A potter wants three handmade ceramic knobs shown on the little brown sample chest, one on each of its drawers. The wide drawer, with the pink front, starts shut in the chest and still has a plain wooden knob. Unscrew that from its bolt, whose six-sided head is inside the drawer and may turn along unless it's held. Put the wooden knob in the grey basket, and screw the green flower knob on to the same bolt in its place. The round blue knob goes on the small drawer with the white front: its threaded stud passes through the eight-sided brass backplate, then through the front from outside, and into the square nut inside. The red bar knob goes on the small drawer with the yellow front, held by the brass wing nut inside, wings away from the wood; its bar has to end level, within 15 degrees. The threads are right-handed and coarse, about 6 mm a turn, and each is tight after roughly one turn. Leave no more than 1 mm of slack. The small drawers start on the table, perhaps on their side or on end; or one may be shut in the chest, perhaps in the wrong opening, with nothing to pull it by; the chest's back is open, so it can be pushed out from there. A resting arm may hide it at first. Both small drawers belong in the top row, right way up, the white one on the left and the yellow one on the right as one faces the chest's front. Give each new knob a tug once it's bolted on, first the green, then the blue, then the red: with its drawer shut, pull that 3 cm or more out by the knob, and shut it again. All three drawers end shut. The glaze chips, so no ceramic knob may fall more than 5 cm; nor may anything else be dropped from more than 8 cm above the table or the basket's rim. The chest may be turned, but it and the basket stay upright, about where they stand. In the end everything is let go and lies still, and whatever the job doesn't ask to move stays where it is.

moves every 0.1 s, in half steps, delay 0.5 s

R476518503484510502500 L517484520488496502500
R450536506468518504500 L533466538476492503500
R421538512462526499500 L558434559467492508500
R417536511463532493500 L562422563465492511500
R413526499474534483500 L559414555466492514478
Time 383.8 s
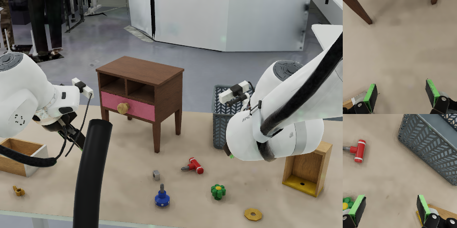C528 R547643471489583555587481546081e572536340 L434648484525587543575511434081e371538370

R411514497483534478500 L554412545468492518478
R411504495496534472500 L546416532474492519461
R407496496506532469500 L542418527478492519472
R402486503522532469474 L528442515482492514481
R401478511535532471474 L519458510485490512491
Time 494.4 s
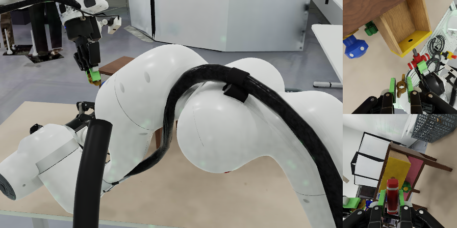C528 R460619480549498587525596488018e521562371 L450605498524589461558454432018e387552415

hold
L496496502
L496496502
hold
hold
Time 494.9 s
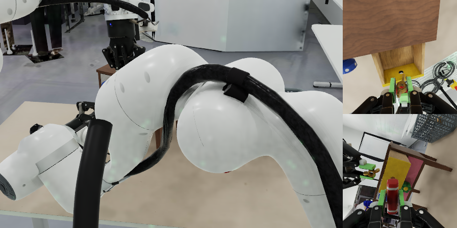C528 R460619480549498587525596488018e521562371 L469607499507597476583481448018e399558417

hold
hold
hold
R503500506 L504522498494498503490
R508500513 L507544495487498508490
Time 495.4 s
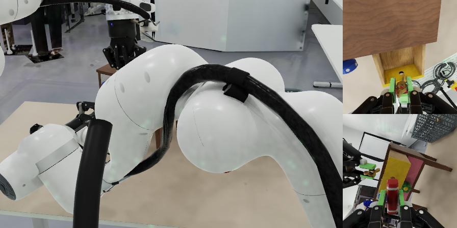C528 R460619480549498587525596488018e521562371 L469607499507597476584481448018e400559418

R510500517 L512560496483498508490
R508500517 L514556498485498508490
R506498513 L503534492493500505490
R506498513 L498518486
R500500500 L500500500
R500500500 L500500500
L501500504
R502498502
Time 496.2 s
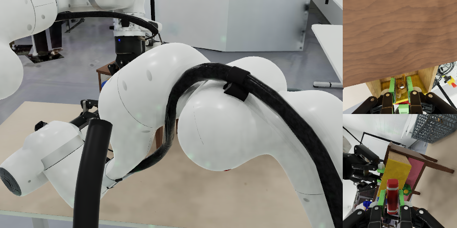C528 R462619483549498587525596488018e522562372 L471619498502594465585480452018e404567424

hold
hold
hold
hold
hold
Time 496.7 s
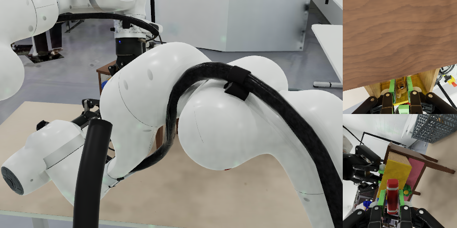C528 R463619484549498587525596488018e522562372 L471619498501594465585481451018e405567425

hold
hold
hold
hold
hold
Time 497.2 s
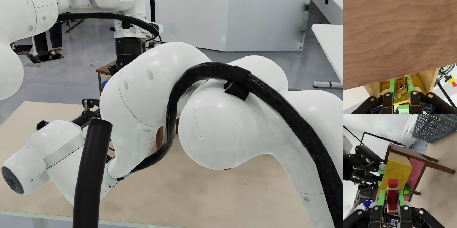C528 R463619484549498587525596488018e522562372 L470619498501594465585481451018e405567424

hold
L500502498501500504490
L499506496503498510490
L499506494504500512490
L499506494505500511490
R503500506 L498504498503500508490
R505500509
R506500513
R504500512 L496500502
R504500512
R504500512
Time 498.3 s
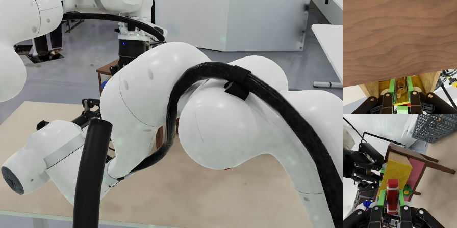C528 R463619484549498587525596488018e522562372 L471620496494595468587489451018e407567423

R506498513
R506500513
R503500508
hold
hold
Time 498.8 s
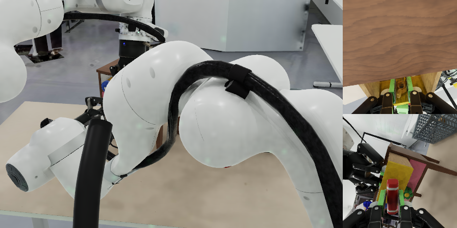C528 R464619486549498587525596488018e522562373 L470620496493595468587490451018e407567423

hold
hold
hold
hold
hold
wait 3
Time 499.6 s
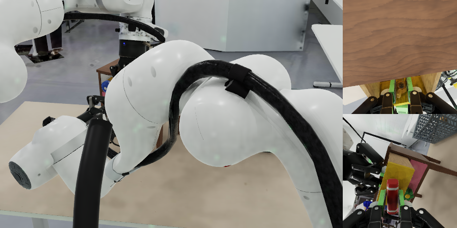C528 R465619488549498587525596488018e523562374 L470620497493595469587490451018e407567423

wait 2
R502500502519500540490
R502500502542498579490
R502500502549498586490
R504502501551498586490 L501500496
R504502501550498588490 L501500496
R504500499550498588490 L501500496
R504500499550498588490 L499500494
R502502500552500588490 L499500494
R502502500552500588490 L499500494
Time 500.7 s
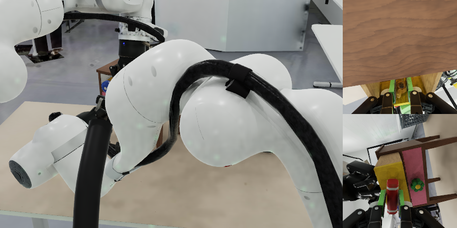C528 R465619488549499587471594517018e523562373 L470620497493595468587490451018e407567423

R502502500552500588490 L499500496
R502500500550498588490 L501500496
R502500500550498588490 L499500496
R502500500550500588490 L499500494
R502500500550500588490 L499500494
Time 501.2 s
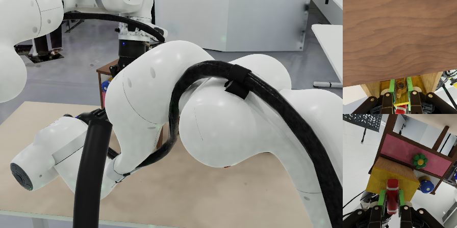C528 R465619488548500588415525547018e523562373 L470620497493595468587490451018e407567423

R502500500549500586490 L499500494
R502500500549500586490 L501500496
R502500502549500586490 L501500496
R502500500549500586490 L501500496
R502500500549500586490 L499500496
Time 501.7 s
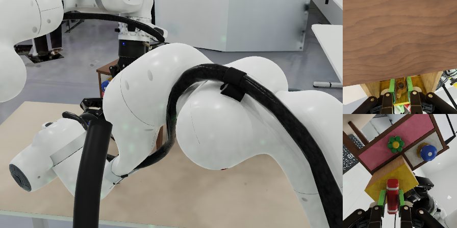C528 R465619488548499588435433535018e522563374 L470620496493595468587490451018e407567423

R502500500549500586490 L499500496
R502500500549500586490
R502500500549500586490 L499500496
R502500500549500586490
R502500500549498586490
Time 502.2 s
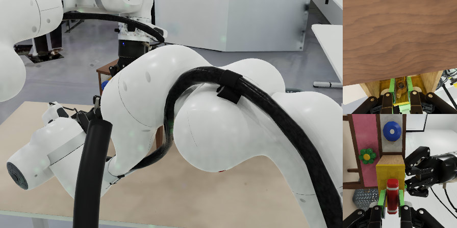C528 R465619488548499588511401492018e521564374 L470620496493595468587490451018e407566423

R502500500536498564490
R502500500526498543490 L499500496
R502500500513500523490 L499500496
L499500496
L499500496
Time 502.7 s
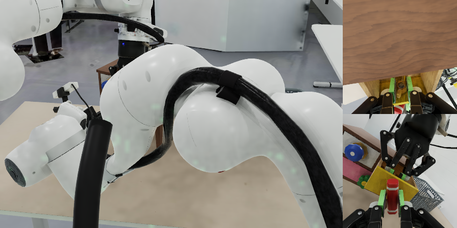C528 R465619488549498587578456455018e521564374 L470620496493595468587490451018e406566422

L499500496
L499500496
L499500496
L499500496
hold
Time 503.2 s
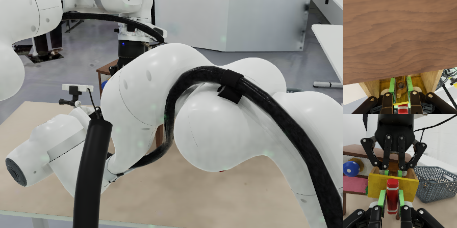C528 R465619488549498587586486451018e521563373 L470620496493595468587490451018e406566422

L499500496
L499500496
L499500496
L499500496
L499500496
R499500494500500500540
R496500488500500500540
R495500491500500500540
R491500491500498500540
R491500493479500462540
R491500495458502425532
R489498495453502417524
R487500496453502419515
R489500495453502419507
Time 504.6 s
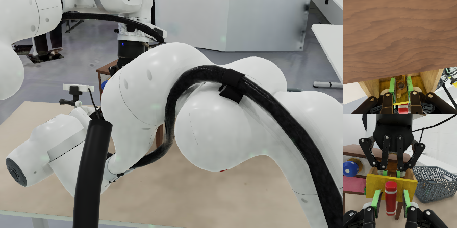C528 R466619488549498587586486451040e521563373 L470620496493595468587490451018e406566422

R489500495453502419500
R489502495453502419500
R489500495453502417500
R489500495453502417500
R487500496453502419500
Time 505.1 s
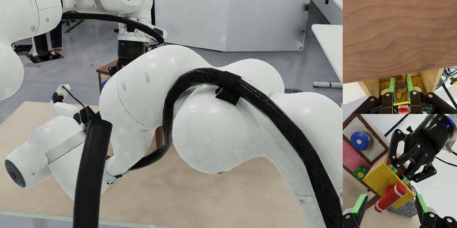C528 R466618488550498587551419469077e520564373 L469620495493594468587490451018e406565422

R488500498453502419500
R488500498453502417500
R490500497453500417500
R489500495453500419500
R491500495453500419500
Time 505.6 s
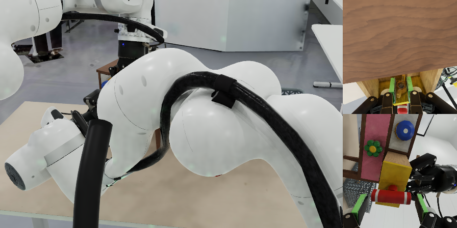C528 R465619488551499586474404514077e519565373 L470620495493594468587490451018e406565422

R491498495453500417500
R491498495466500438479
R491498493477500459479
R492500499489498479460
R496500502498498496460
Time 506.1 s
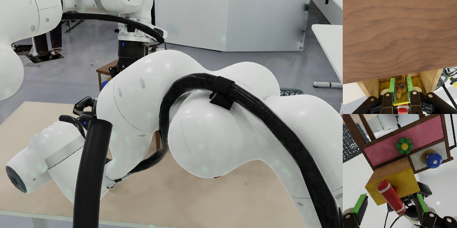C528 R465619488552498586419466548077e519565373 L470620495493595468587490451018e406565422

R496500502500498500460
R494500497500498500460
R489500493500498500463
R489500493500498500472
R491500495500498500481
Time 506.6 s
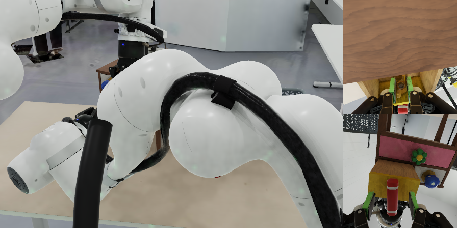C528 R465619488551497586415514551051e519565373 L470620495493595468587490451018e406565422

R491500495500498500482
R491500495500498500482
R493500495
R494500497
R494500497
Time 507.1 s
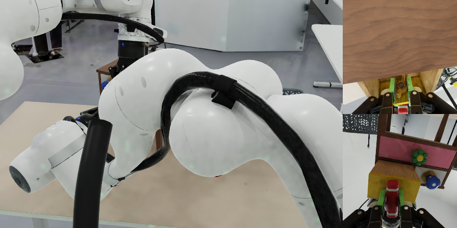C528 R466619489551497586415514551019e520565373 L470620495493595468587490451018e406565422

R494500497
R494500497
R494500497
R494500497
R496500497
R496500497
R496500497
R494502497515498538490
R494502497528496575490
R494504497531496583490
R496506497531498583490 L504500501
R494506497536498580490 L504500501
R494506497540496578490 L506500501
R494506497546496575490 L506500499
R494504497546496575490 L506500501
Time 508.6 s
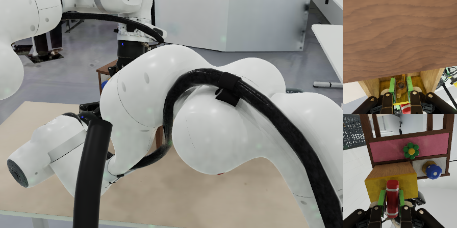C528 R465619489550503587416475549019e521563373 L469620495493594468587490451018e406565422

R494502497544496575490 L506500501
R494502497544496577490 L506500501
R493502495534496558490 L506502501
R493502495523496539490 L506502501
R493502495510498519490 L506502501
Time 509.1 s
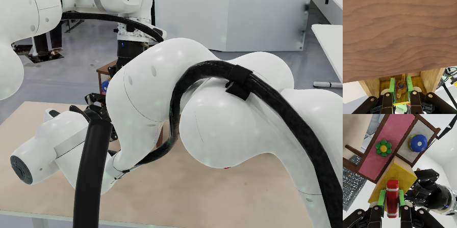C528 R465619489545504589462411523019e523561372 L469620495492594468587490451018e406565422

R493502495 L506502501
R493502495 L506502501
R493502495 L506502501
R494502497 L506502501
R493502495 L506502501
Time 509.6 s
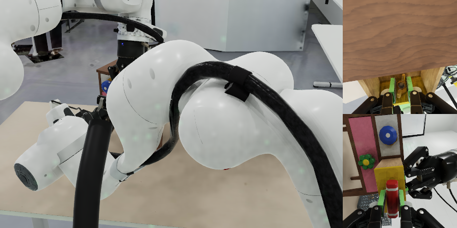C528 R465619489542499591513401493019e523561372 L469620495492594468587490451018e406565422

R493502495 L506502501
R493502495 L506502501
R494502497 L506502501
R493502495 L506502501
R493502495 L506502501
R494502497 L506502501
R494502497 L506502501
R493502495500500500514 L506500501500498498514
R493502495500500500510 L506500501500498498511
R493502495500500502510 L506500501500498498511
hold
R507502507 L496470502509500495500
R502502504 L497438510519500490500
R505498505497510494500 L489414507528500484507
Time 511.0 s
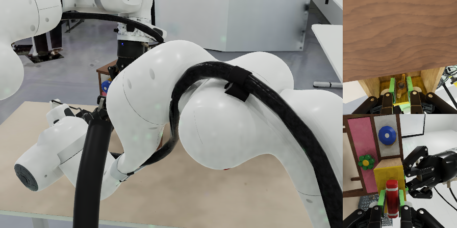C528 R464619489541499591513401493022e523561372 L469620496493595468587490451022e406565422

R516496516495522491500 L487418506530500484507
R513500521497518494500 L491446505525500487509
R506502517500506498500 L492464501515500492500
R512500517 L497490504508500497500
R519498526 L496500502
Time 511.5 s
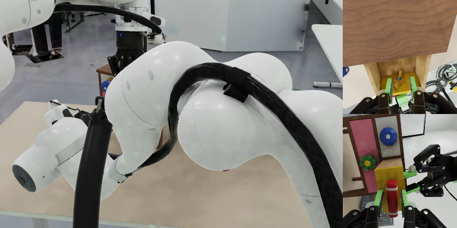C528 R464619489543499590513401493029e522562372 L470611497499597478586489451030e403560418

R528500543 L496502501
R531500551498498500500
R533500554
R533498554
R528498547498498500500
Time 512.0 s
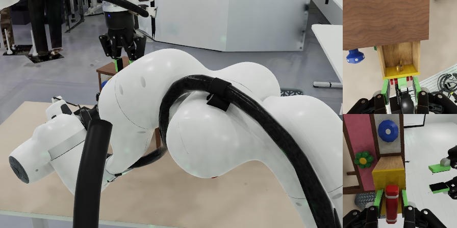C528 R467619493551499586509401493029e519566375 L469599498508599494586490449040e395549406

R524500543
R518500532
R513500525
R504500512
R501500504
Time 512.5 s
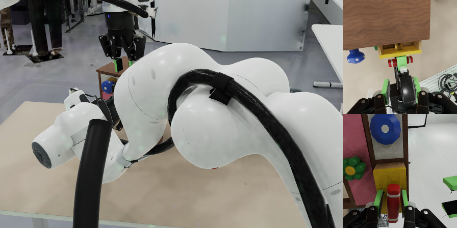C528 R475618506550500586509401494029e522566379 L469599499508599494585490449040e395549406

R493500489
R484500472
R487500473
R500500488
R509500505
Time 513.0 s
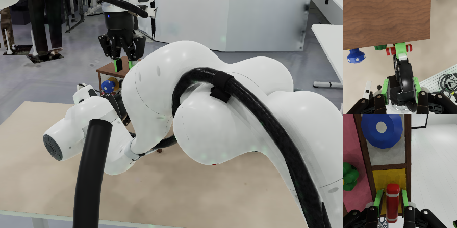C528 R478618511550500587509400495029e523566381 L469599499508600494585490449040e395549406

R506500503
hold
hold
hold
hold
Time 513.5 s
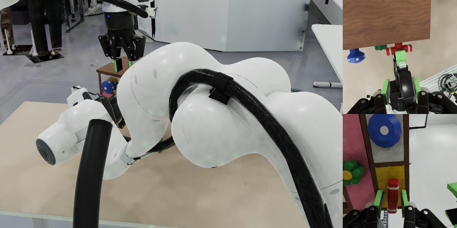C528 R476618508550500587508400495029e522566380 L469599499508600494585490449040e395549406

hold
hold
R500500502500500502472
R498500502500502502472
R498502502500502500474
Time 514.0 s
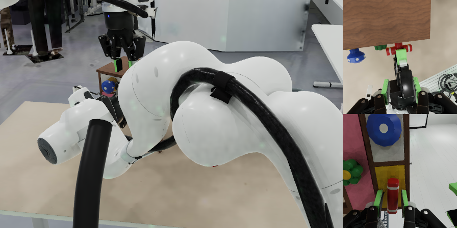C528 R476618508550500587509401495029e523566380 L469599499508600494585490449040e395549406

R498502500500502500482
R492502487500500500482
R485502474500500500482
R477500461
R476500457
R481500464
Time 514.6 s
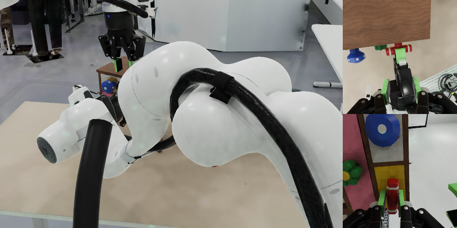C528 R476618508550500586509401495018e522566380 L469599499508600494585490449040e395549406

R486500472
R494498485
R499498494
hold
hold
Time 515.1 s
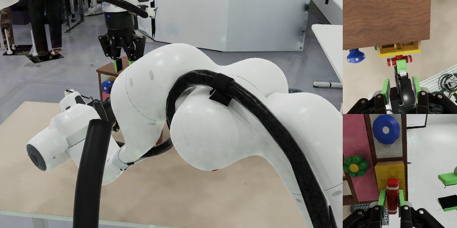C528 R472618501550500587509401495018e521566377 L469599499508600494585490449040e395549406

R510498517
R520498532
R526500543
R521500542
R514500530
R509500525
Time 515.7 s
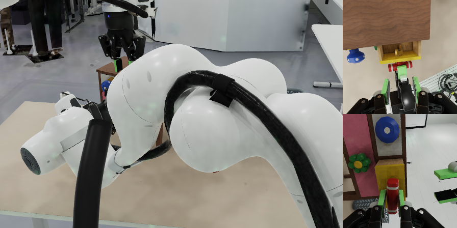C528 R470618498550500587509401495018e521565376 L469599499508600494585490449040e395549406

R504500514
R499500506
R496500502500500500514
R496500502500500500514
R496500502500500500514
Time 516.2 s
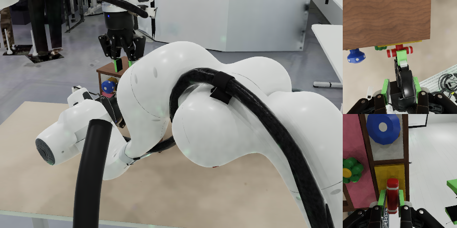C528 R476618507550500586509401495018e522566379 L469599499508600494585490449040e395549406

R496502502500500500508
R482502472
R464500442
R453492413
R454486409
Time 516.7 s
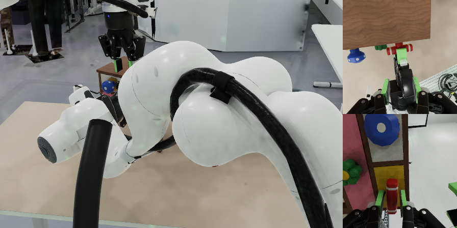C528 R477618508550500586509401495029e522566379 L469599499508600494585490449040e395549406

R470486435
R480490454
R493498481
R499500494
hold
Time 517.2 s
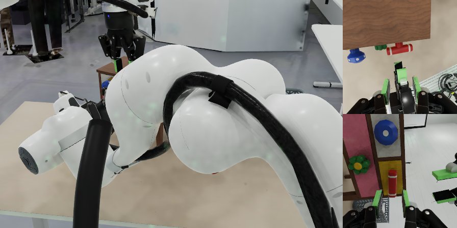C528 R468617496550500587509401494033e520565375 L469599499508600494585490449040e395549406

hold
hold
hold
hold
hold
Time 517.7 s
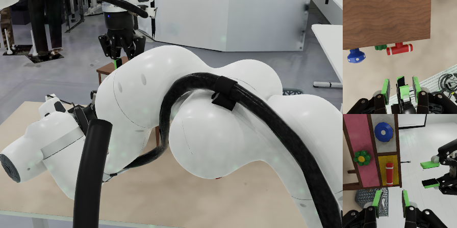C528 R464616488550500586509401494033e519564372 L469599499508600494585490449040e395549406

hold
hold
hold
hold
hold
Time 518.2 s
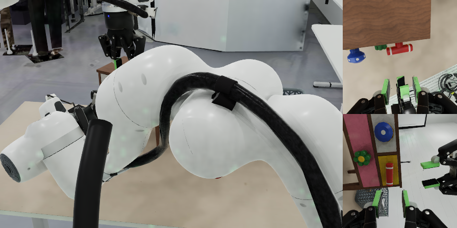C528 R464616488550500586509401495033e519564372 L469599499508600494585490449040e395549406

hold
hold
hold
hold
hold
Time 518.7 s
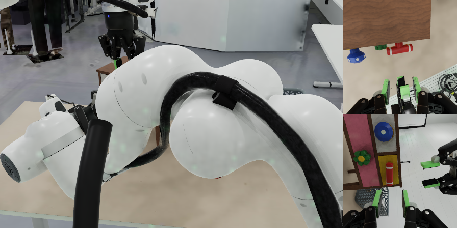C528 R464616488550500586509401495033e520564372 L469599499508600494585490449040e395549406

done
